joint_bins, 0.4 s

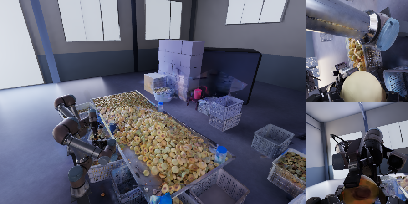R joints 53 -99 125 -17 -52 3, 229 -107 749, -26 96 12, 95 27 -15, 64. L joints 28 -108 131 -162 -118 -62, 229 -109 744, -9 -81 -57, 17 55 -81, 64. Camera 106 -1429 1685, 45 79 -41, 87 -50 0

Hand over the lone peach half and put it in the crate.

128 128 128 128 128 128 255 128 128 128 128 128 128 186
